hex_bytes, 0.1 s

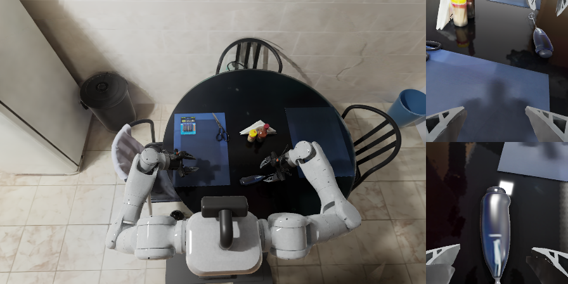R 287 1198 449, -63 76 -14, -22 0 98, 63. L -64 1165 486, 80 57 20, 29 -7 -95, 51. Camera 1272, 2 89 46, 100 -2 0

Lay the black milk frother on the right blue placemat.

7F37FB8128217FA7DE36880980B81F7E380E8125DF
